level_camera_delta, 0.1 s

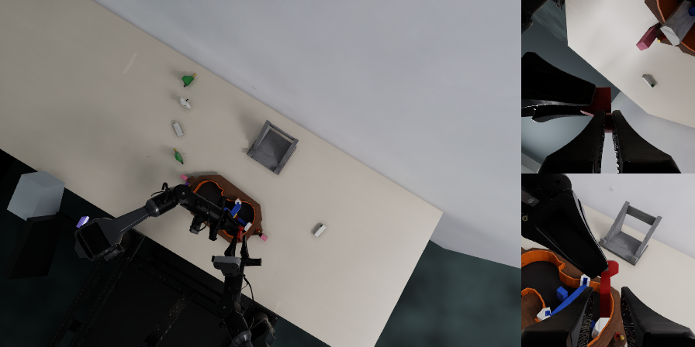R -76 1117 -129, 11 45 89, 98 -20 -2, 25. L -93 1113 -87, 73 47 -49, 14 60 79, 9. Camera 1314, -1 100 8, 100 1 0

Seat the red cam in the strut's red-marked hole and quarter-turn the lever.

R500500500500500500496 L500500500500500500491
